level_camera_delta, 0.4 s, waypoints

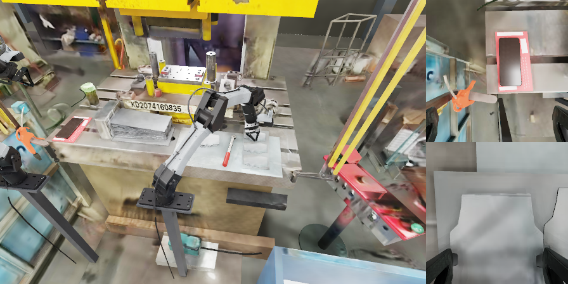R 220 747 851, 33 94 -6, -14 -1 -99, 77. L -793 470 843, 7 90 42, 99 -1 -15, 98. Camera 770, 1 69 73, 100 -1 0

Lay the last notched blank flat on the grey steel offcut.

R507499504503499496490 L500500500
